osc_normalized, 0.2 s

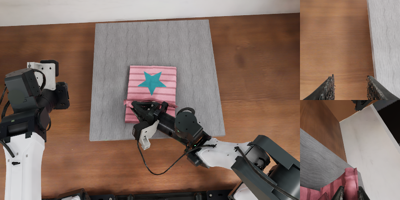R 286 68 187, 56 83 -8, 41 -19 89, 12. L 343 292 234, 69 -2 -72, -2 -100 0, 33. Camera 24 24 911, 36 0 -93, -4 -100 -1

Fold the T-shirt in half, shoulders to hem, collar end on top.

[-0.010, 0.003, -0.013, 0.000, -0.010, 0.001, 1.00, 0.000, 0.000, 0.000, 0.000, 0.000, 0.000, 0.24]
